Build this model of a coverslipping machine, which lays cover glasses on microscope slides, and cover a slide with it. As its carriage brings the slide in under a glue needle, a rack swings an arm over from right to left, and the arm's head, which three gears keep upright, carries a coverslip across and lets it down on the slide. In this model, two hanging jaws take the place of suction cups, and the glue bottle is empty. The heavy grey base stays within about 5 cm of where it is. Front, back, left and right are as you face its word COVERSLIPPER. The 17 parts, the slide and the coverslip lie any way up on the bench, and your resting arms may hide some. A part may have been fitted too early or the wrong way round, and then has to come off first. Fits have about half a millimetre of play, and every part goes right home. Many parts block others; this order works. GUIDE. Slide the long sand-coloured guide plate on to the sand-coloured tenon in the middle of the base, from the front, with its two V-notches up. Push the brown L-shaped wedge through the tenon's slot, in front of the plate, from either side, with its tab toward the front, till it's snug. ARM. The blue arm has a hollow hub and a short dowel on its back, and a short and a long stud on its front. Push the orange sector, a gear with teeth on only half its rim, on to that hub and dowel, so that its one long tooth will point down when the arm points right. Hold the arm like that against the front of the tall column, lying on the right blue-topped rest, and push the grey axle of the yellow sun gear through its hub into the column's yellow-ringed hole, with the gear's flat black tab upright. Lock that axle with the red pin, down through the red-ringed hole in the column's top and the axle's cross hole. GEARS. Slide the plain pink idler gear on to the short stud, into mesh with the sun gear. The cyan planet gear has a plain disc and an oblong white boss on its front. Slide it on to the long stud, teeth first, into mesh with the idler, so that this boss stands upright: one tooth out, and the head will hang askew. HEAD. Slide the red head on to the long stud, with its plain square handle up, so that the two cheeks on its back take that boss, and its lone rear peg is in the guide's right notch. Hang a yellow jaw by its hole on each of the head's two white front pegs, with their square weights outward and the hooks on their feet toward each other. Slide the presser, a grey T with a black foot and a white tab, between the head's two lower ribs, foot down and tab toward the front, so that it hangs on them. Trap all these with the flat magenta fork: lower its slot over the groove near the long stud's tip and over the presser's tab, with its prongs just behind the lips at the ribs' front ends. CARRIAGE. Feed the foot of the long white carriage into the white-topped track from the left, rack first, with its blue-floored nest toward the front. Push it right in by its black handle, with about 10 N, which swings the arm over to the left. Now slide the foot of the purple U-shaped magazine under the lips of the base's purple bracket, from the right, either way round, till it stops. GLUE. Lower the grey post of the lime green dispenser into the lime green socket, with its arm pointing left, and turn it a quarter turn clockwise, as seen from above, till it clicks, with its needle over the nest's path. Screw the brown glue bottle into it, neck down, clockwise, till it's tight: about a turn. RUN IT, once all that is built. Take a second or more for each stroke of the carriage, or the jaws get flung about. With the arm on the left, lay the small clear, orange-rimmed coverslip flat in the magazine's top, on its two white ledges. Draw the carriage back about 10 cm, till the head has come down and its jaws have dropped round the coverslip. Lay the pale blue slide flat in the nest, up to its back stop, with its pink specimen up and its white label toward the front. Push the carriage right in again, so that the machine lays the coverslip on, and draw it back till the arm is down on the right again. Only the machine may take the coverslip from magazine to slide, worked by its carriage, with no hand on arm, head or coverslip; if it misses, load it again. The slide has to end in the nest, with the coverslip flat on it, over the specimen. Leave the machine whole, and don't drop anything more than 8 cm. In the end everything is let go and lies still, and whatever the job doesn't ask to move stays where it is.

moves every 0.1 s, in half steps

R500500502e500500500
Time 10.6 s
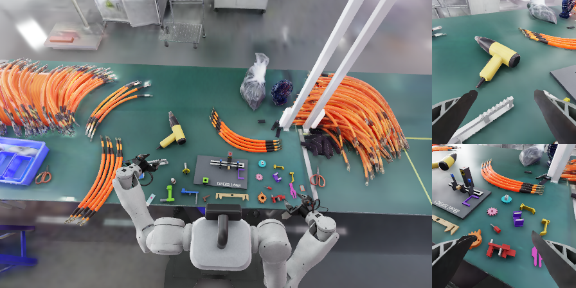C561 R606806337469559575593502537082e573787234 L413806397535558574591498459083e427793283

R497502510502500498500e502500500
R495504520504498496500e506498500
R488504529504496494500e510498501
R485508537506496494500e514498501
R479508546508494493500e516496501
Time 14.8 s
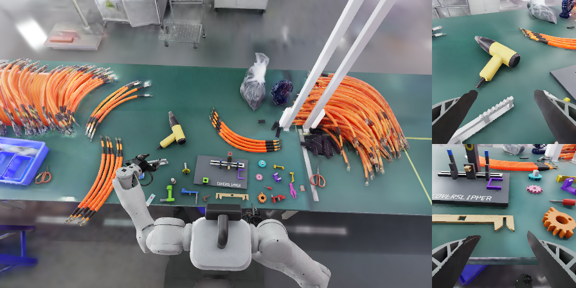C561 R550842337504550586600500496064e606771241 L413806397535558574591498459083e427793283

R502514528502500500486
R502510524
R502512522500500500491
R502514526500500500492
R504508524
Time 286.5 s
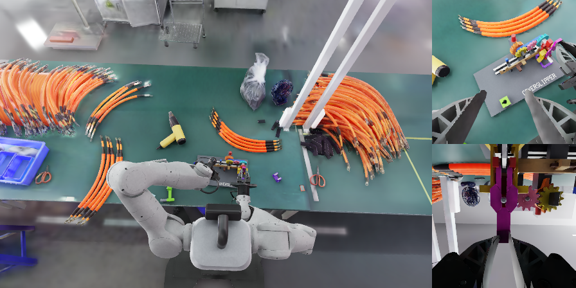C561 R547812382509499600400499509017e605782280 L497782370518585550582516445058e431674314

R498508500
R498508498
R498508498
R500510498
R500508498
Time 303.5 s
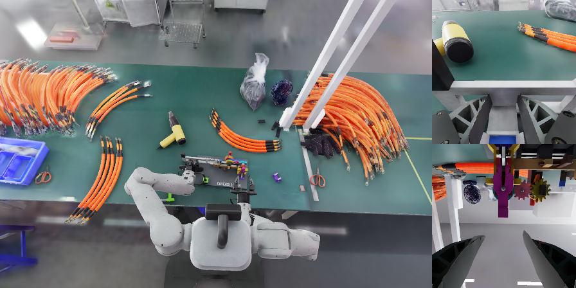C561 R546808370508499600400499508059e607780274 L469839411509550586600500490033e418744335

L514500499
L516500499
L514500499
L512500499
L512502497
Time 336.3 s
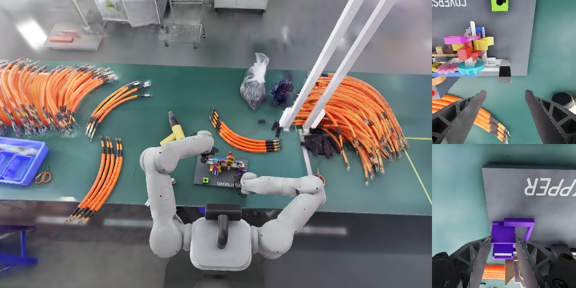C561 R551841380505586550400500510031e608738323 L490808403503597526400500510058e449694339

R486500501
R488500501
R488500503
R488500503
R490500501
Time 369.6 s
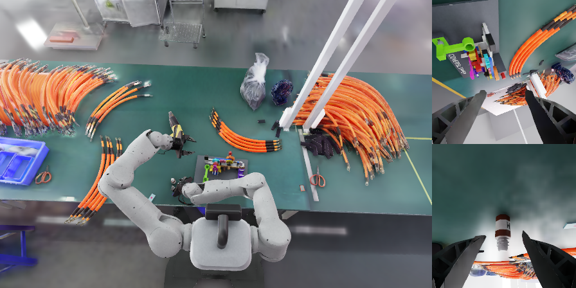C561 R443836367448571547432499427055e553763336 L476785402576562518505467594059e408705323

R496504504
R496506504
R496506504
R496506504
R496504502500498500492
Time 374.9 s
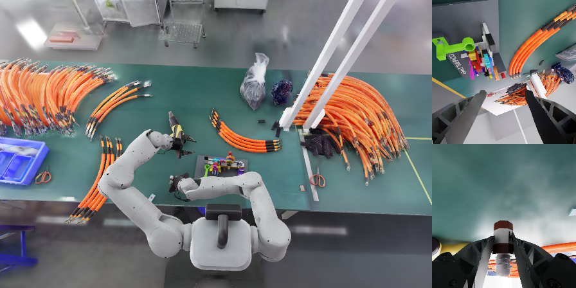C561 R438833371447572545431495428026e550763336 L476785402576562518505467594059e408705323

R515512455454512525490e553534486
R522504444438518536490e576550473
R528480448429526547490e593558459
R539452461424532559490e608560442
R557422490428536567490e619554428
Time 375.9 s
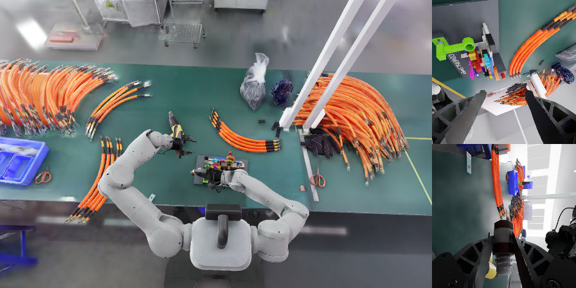C561 R477798372407521530483403516026e600778304 L476785402576562518505467594059e408705323

R619414538488528535490e565478429
R590436524494520524490e548478447
R551462512497512514490e526486468
R518488503498504504490e509494487
R504496500
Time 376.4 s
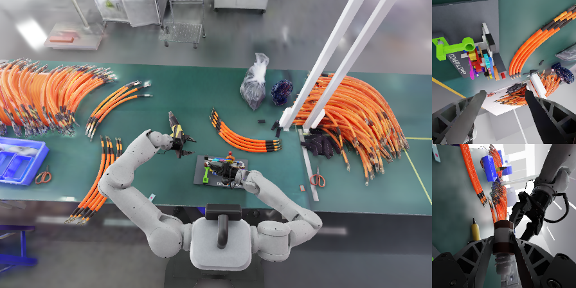C561 R492786377409508541501402522026e609774294 L476785402576562518505467594059e408705323

hold
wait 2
L503490488495498492500e493500492
L511472463484492475500e478502475
L516454447477486461500e467504460
L511460457482488469500e472504466
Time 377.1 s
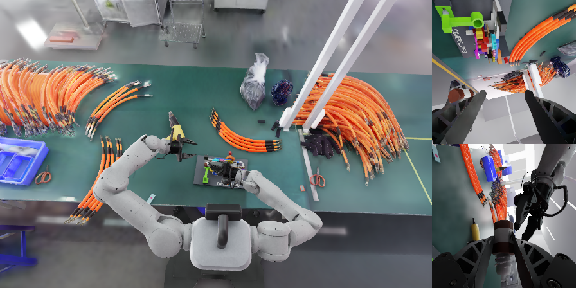C561 R492786377409508541501402522026e609774294 L478779395585550517493478597059e404706318

L503480480493496486500e487502483
L500492496
hold
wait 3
L507510485495498490500e492512497
L525530450482488467500e473544482
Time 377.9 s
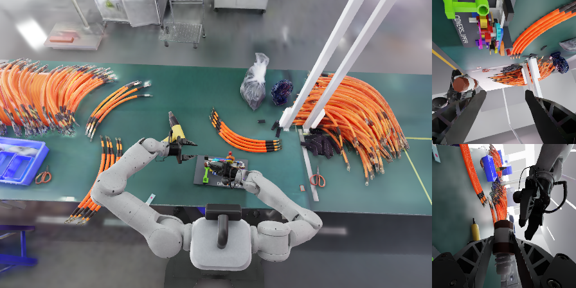C561 R492786377409508541501402522026e609774294 L480778391589541518489483598059e401708315

L536546413466476446500e453574461
L529544400460466437500e448586441
L514528417462464443500e455574435
L502516446473474462500e473548452
L500508476487488485500e488520477
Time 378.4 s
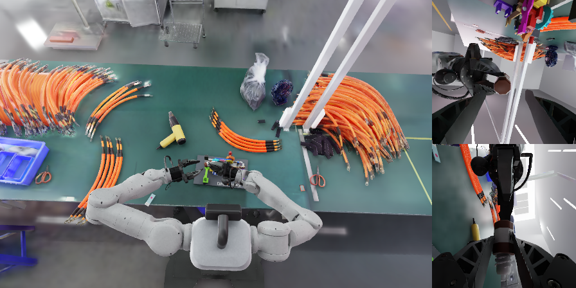C561 R492786377409508541501402522026e609774294 L485784373594508534465519592059e392724304

L502504494
hold
hold
hold
L517502507500502500487
L531502512500502500487
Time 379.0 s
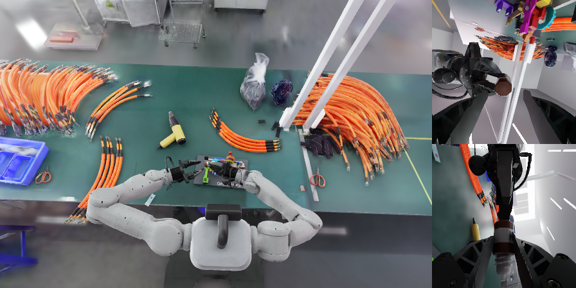C561 R492786377409508541501402522026e609774294 L487785374593507535465520591050e392724305

L531502510500504500493
L526504506498504500491
L523504506500502500492
L519502507
L512504505
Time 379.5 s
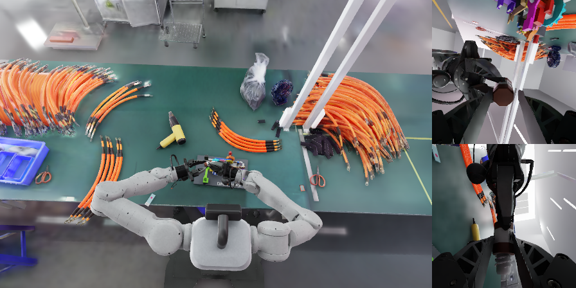C561 R492786377409508541501402522026e609774294 L493785376594507533466520592039e395723311

L512502503
L512502503
L510500503
L510502501
L508502503
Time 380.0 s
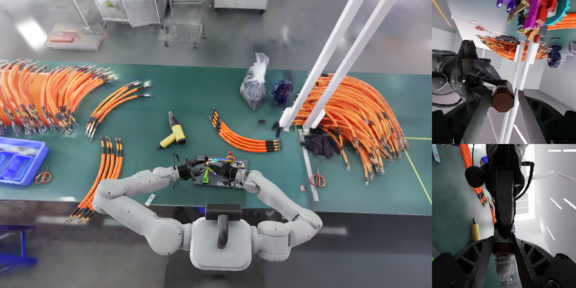C561 R492786377409508541501402522026e609774294 L495785377594507533466520592039e397723314

L506500502
hold
L502500500500500502461
L502500500500500500461
L500500500500500500475
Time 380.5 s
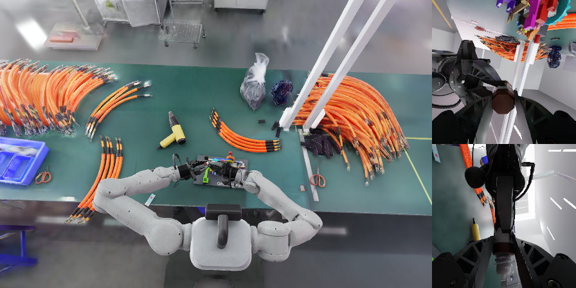C561 R493786377409508541501402522026e609774294 L496785377594507533466520592026e397723314

L500500500500500500475
L500500500500500500475
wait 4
R500500500500500502523
R500500500500500502523
R500502500500500500518
hold
hold
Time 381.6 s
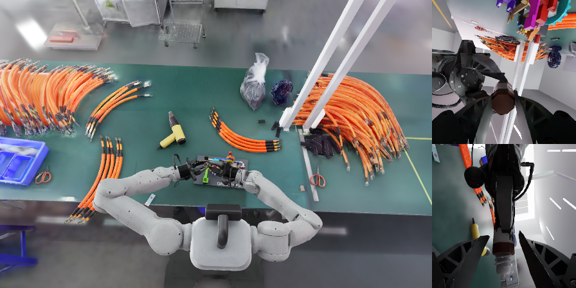C561 R493786377409508541501402522047e610773294 L496785377594507533466521592026e397723314

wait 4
R510498495
R519498491
R523496488
R515496491
R516496493
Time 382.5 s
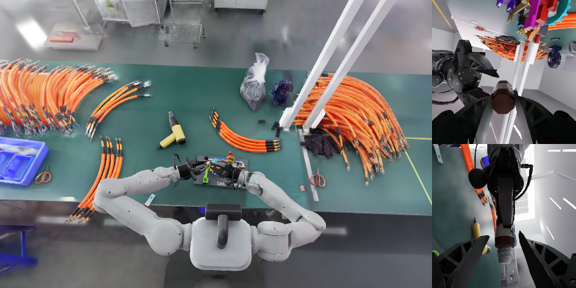C561 R496786375409508541501402522047e612771291 L496785377594507533466521592026e397723314

R516496493
R516498493
R513496491
R514496493
R510496493
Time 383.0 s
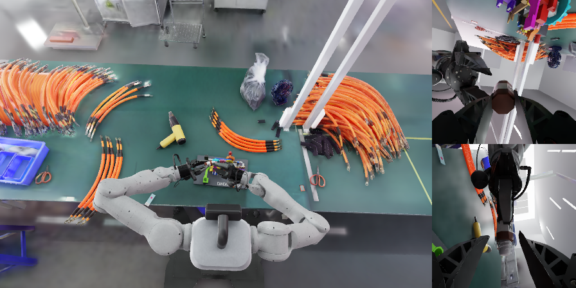C561 R500786373409508541501402522047e615769289 L496785377594507533466521592026e397723314

R512490493500500500506
R516482493500500500506
R518478493500500500509
R517478491500500500507
R510486493
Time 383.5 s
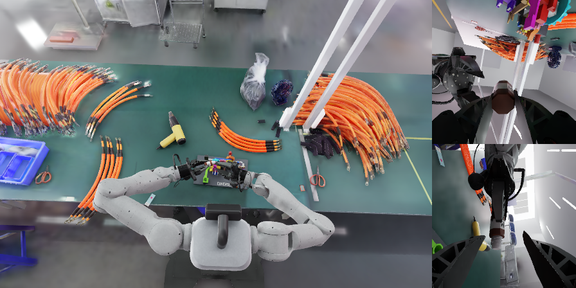C561 R504782372410508542501402522058e618765287 L496785377594507533466521592026e397723314

R504494496
hold
hold
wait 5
R500502500e500498502
R500510500500498496500e503492508
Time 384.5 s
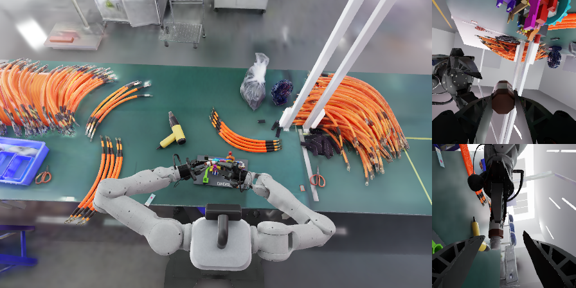C561 R504782371409508541501402522059e618763287 L496785377594507533466521592026e397723314

R504522502497498490500e507482516
R511534507497498486500e509472519
R521544511497498482500e512466523
R533552516494500478500e513458521
R546556521494504474500e515452519
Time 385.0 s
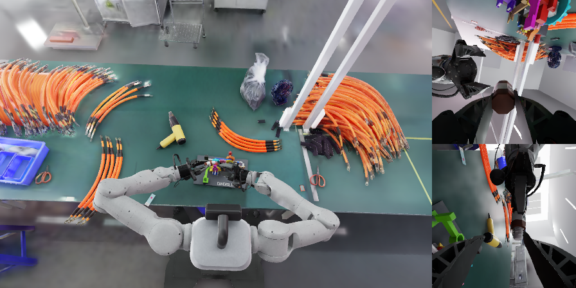C561 R508792373411523539487404526059e621755292 L496785377594507533466521592026e397723314

R562560524494506472500e515448515
R578558529494508472500e515446509
R593556534494512474500e514446503
R601550535496516474500e514448497
R607542533496518476500e513452489
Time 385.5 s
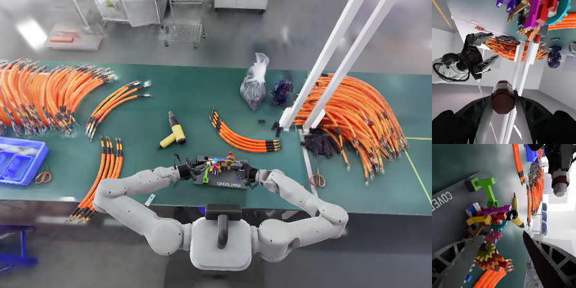C561 R530806379423545545468411534059e625743292 L496785377594507533466521592026e397723314

R608534529495518480500e511458485
R604530527495518482500e509466483
R594522522497518484500e507472483
R579516517497516488500e507478483
R559510512497512492500e503486488
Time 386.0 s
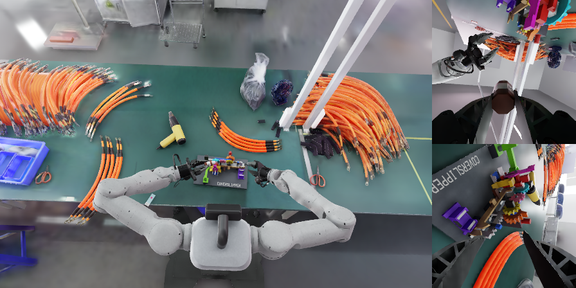C561 R552812383436556553463417542059e627735289 L496785377594507533466521592026e397723314

R537506509500506496500e501492492
R519502507e500498498
R508500503
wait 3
L500498500e500498500
L502494502e500498500
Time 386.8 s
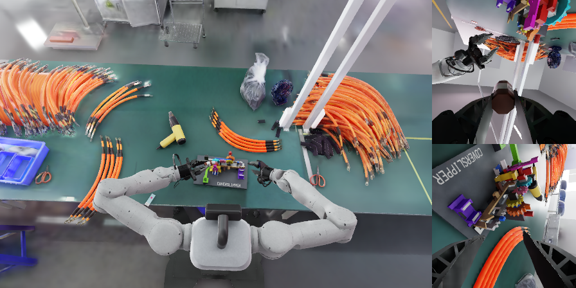C561 R555813384437556554463418543059e627734288 L496785377594507533466521592026e397723314

L507484508498498496490e502496504
L511476511497498492490e504496506
L515470511497498490490e507494508
L517462515497496490490e507492510
L521456517497496488490e509488511
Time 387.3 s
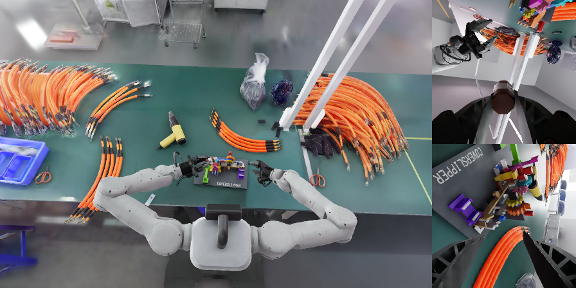C561 R556813384438556554463418543059e627734288 L499778381593501537464526590026e398721316

L521450521497496486490e511488513
L523446520495496484490e511488513
L526440522495496482490e513484513
L526436522495496482490e513482515
L526434524493494480490e515480515
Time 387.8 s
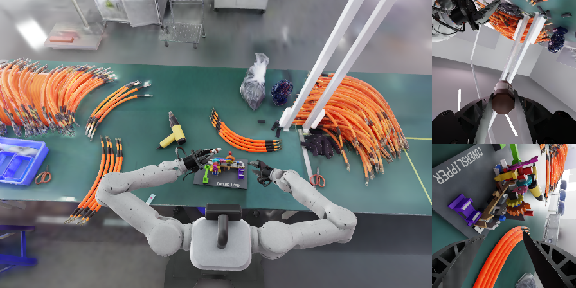C561 R556813384438556554463418543059e627734288 L504764387590489542464538585026e401718319

L526430524493494480490e515478515
L528430522493494480490e517476515
L526426524490494479490e519474515
L526428522488494479490e521474515
L526430522488492479490e521472515
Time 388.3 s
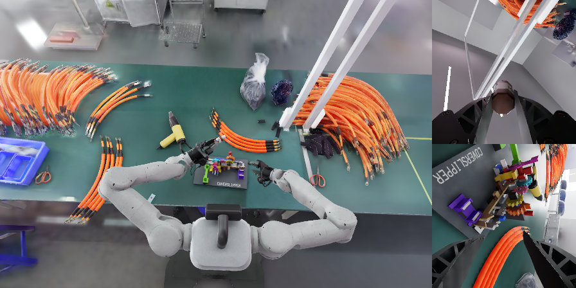C561 R556813384438556554463418543059e627734288 L509746395583477551466553578026e405712323

L525432520488492479490e523472514
L525436518488494479490e525470514
L523440518487492481490e525468512
L521444517485492481490e527466510
L521448515485492481490e527464508
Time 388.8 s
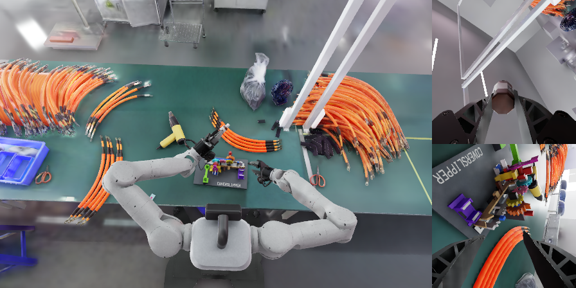C561 R556813384438556554463418543059e627734288 L513733400573471561471568567026e411705326

L521454513485490483490e529464508
L519460511483490485490e528462504
L519466509481492485490e530462502
L517472509483490487490e530462502
L514478505483488489490e532462500
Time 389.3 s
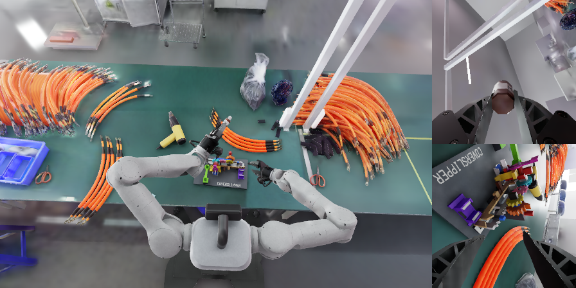C561 R556813384438556554463418543059e627734288 L516724405560474576476584548026e419695327

L514486501481488489490e532462498
L512492499481488491490e532462496
L510498497481488493490e532462494
L506504496480486495490e531462490
L503508492480486497490e531464490
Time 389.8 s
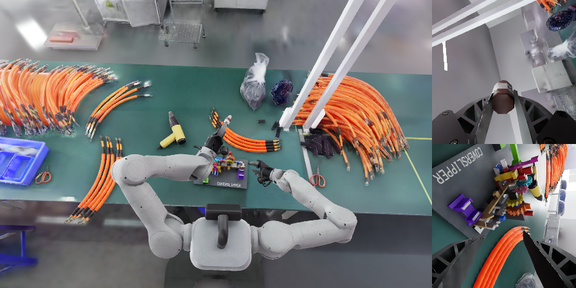C561 R556813384438556554463418543059e627734288 L517725406547486587478594527026e427686326

L501512488482486499490e531464488
L497516488482486501490e533466488
L495520484482486501490e533468486
L489522483484484503490e533470486
L487526481484484505490e533472486
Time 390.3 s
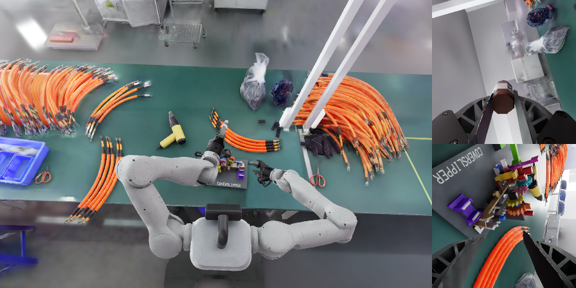C561 R556813384438556554463418543059e627734288 L514732403532503595475597505026e435678323

L485526479484484505490e533472484
L482526477486484505490e533474484
L478526475486484507490e531476484
L476528476486484507490e529478482
L474524476488484507490e529478482
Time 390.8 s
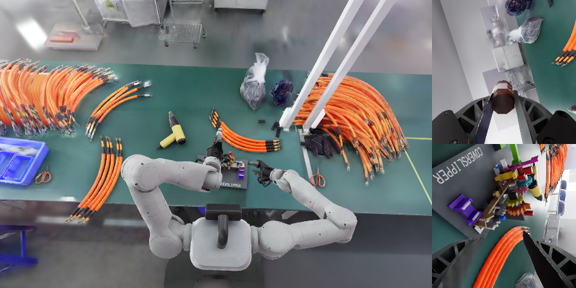C561 R556813384438556554463418543059e627734288 L507741397516519597471595486026e442672319

L472524474489484509490e527480482
L472522474491484509490e525482482
L472520476491486509490e523484484
L472518476491488509490e519486483
L472516478492488507490e519486485
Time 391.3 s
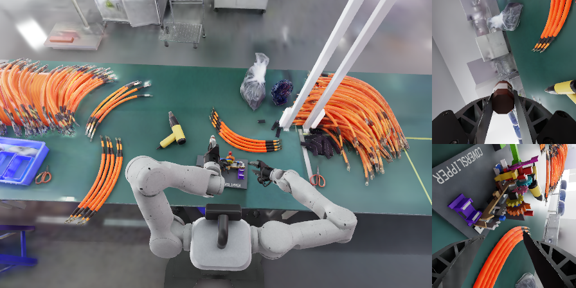C561 R556813384438556554463418543059e627734288 L499747391500530596468590472026e448668315

L475514480494488506490e519488487
L477512480494490506490e517490489
L481508481496492506490e513492489
L483506485496492504490e511494491
L487506489496494504490e510494493
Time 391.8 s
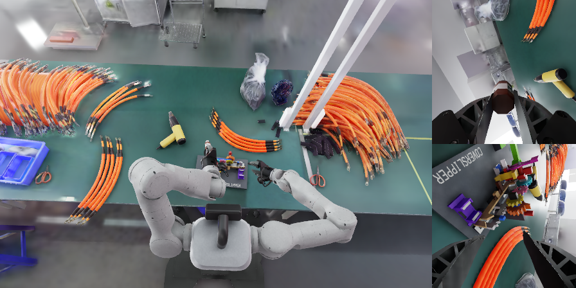C561 R556813384438556554463418543059e627734288 L493750387490534594467587465026e451666312

L491504493e508496495
L496502496e506498498
Le504498498
hold
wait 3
L494506502498494498490e504500502
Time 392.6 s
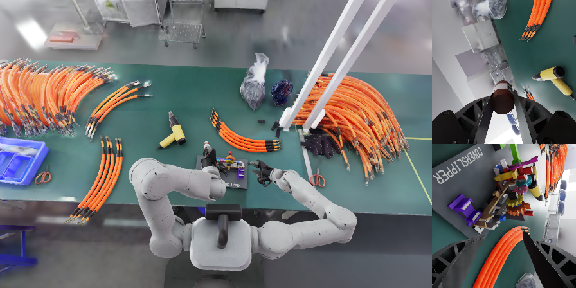C561 R556813384438556554463418543059e627734288 L492751386488535593467587463026e452666312

L481526511490484495490e505506514
L467552522479472487490e504516530
L455580523469458480490e503526544
L451600519460448475490e504536554
L457618511456442467490e504546562
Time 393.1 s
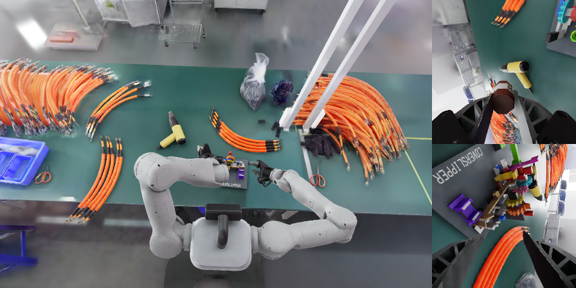C561 R556813384438556554463418543059e627734288 L482769390467561572499576435026e453672320

L466628502453436463490e505554566
L481634493453434459490e507562568
L501630490455436457490e506568564
L517622491459438457490e506570560
L532608498465440456490e508572554
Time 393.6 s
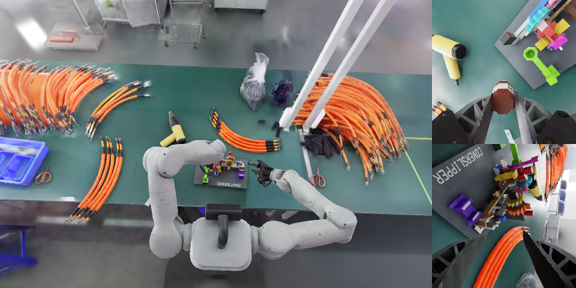C561 R556813384438556554463418543059e627734288 L482801387472594519564533431026e455687335

L540592503471446458490e505570546
L541576513477452463490e505564538
L535560516484462471490e504556530
L527544516488472477490e503542520
L515526511493484486490e503526512
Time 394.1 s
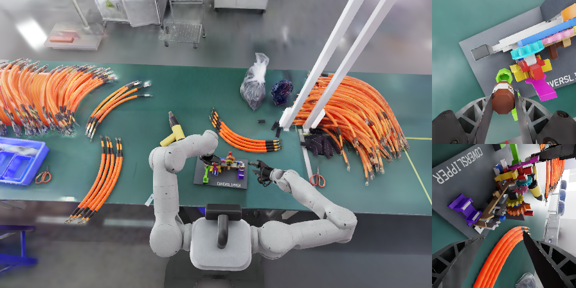C561 R556813384438556554463418543059e627734288 L491816390497600497589501455026e456700343

L502510506498494496490e500512504
hold
hold
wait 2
L502506500
L500510500
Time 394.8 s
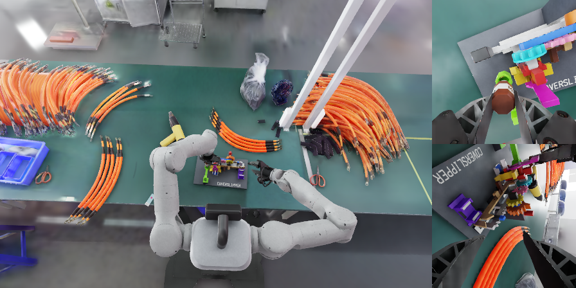C561 R556813384438556554463418543059e627734288 L491817391498600497590500457026e456701344

L500514498
L500514500
L500508500
hold
hold
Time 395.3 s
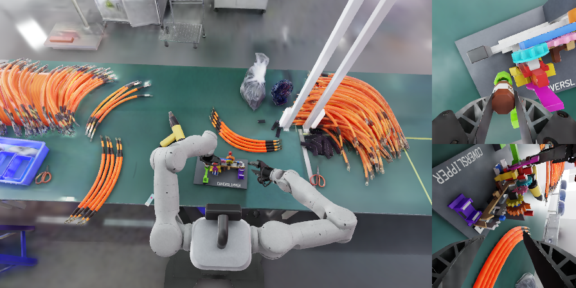C561 R556813384438556554463418543059e627734288 L491819391499600496590500457026e456703344

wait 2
L500504500
L500506500
L500508500
L498508500
L498510498
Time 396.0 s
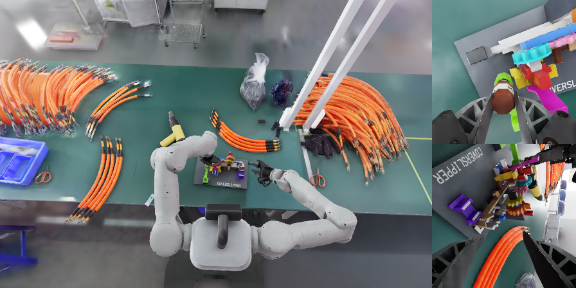C561 R556813384438556554463418543059e627734288 L491821391498600497590500456026e456704344

L500510498
L500508498
L500508500
L500508500
L500510500
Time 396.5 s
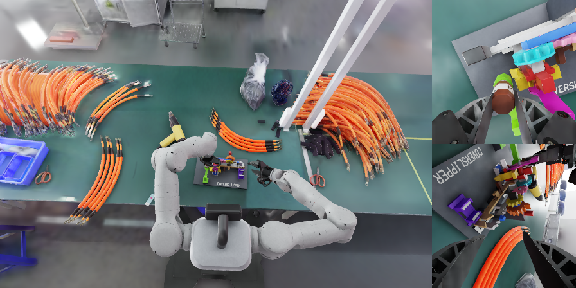C561 R556813384438556554463418543059e627734288 L491823391498600497590500457026e456705345

L500506500e510498499
L500500500
hold
L500498500
hold
L500500498500542498490
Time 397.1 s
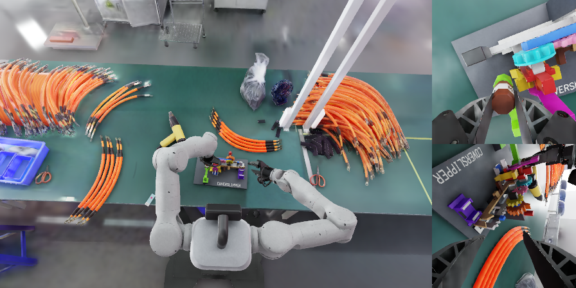C561 R556813384438556554463418543059e627734288 L491823391498600497587500451026e457705345

L500500498498584496490
L500502498498602494490
L498502498498612496490
L498502498498622496490e532484496
L498500498498630498490e544480493
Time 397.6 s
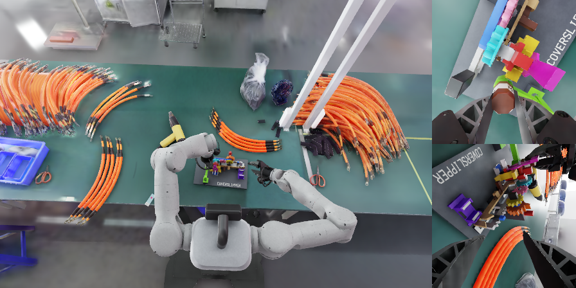C561 R556813384438556554463418543059e627734288 L492823391500600497523497403026e456705345

L496500496498626500490e540484495
L496500498498606500490
L496500500500596498490
L496502500500596498490
L496500500500596498490
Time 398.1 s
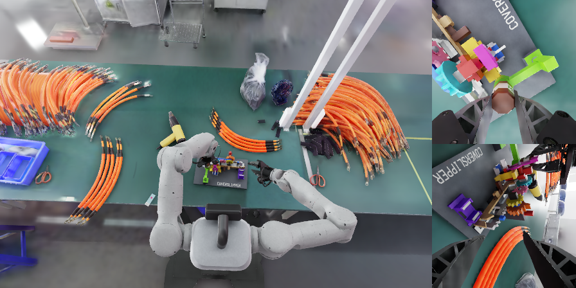C561 R556813384438556554463418543059e627734288 L492824391499600496429497429026e463703344

L498500500500594498490
L498500500500594498490
L498500502500596498490
L498500502498596498490e514498497
L500500502498594496490e502502500
